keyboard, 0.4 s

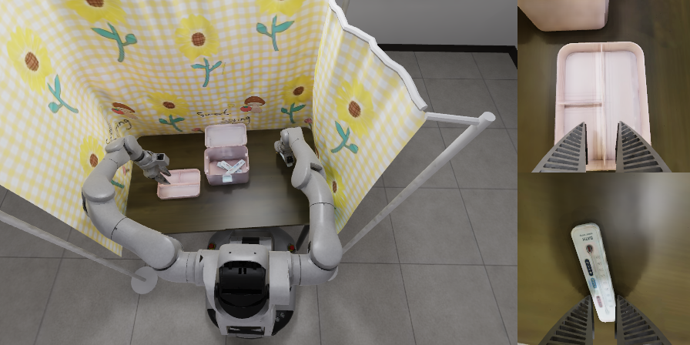R 137 1402 880, -2 92 40, -97 8 -23, 29. L -450 1340 672, 26 97 2, 7 0 -100, 40. Camera 1425, 0 88 47, 100 -1 0

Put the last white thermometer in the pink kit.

R> r25 s1 x14
